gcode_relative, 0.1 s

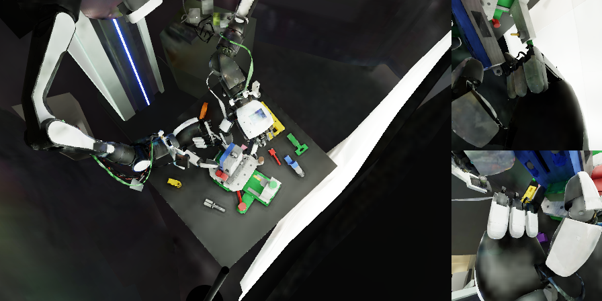R 459 -68 91, 84 21 -50, 23 -97 -2, 34, tips 37 103 70, 39 43 76, 22 74 5, 36 74 -9, 47 74 -25. L 489 -24 161, 16 -85 -50, 98 18 0, 38, tips 44 -103 76, 42 -38 79, 28 -73 16, 41 -70 3, 56 -67 -11. Camera 691 -271 1244, -19 19 -96, 70 71 0

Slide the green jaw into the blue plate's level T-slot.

T1 G91 G1 X1.5 Y-1.7 Z-0.2 A-0.2 B-0.1 C-0.8 S0.0
T2 G91 G1 X0.0 Y0.0 Z0.0 A0.0 B0.0 C0.0 S0.0
